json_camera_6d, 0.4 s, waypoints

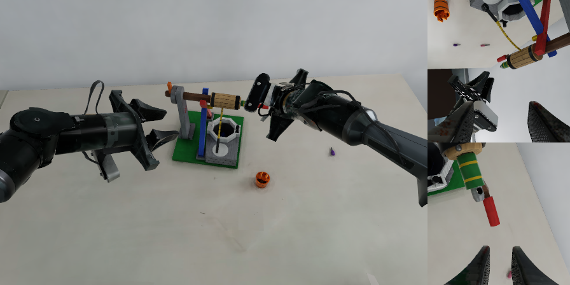R 155 -91 692, -6 -13 99, 41 -91 -9, 21. L -94 -33 548, 68 -12 72, -50 -80 34, 48. Camera 714, 0 -56 -83
{"right": {"position": [0.155, -0.091, 0.692], "rotation": [-0.910, -0.400, -0.106, 0.409, -0.907, -0.094], "gripper": 0.021}, "left": {"position": [-0.094, -0.033, 0.548], "rotation": [-0.534, 0.593, 0.602, -0.497, -0.797, 0.344], "gripper": 0.048}}

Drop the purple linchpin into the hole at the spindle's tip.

{"right": {"position": [0.241, -0.061, 0.734], "rotation": [-0.627, -0.778, 0.046, 0.779, -0.628, 0.005], "gripper": 0.020}, "left": {"position": [-0.094, -0.032, 0.548], "rotation": [-0.535, 0.594, 0.601, -0.497, -0.796, 0.344], "gripper": 0.048}}
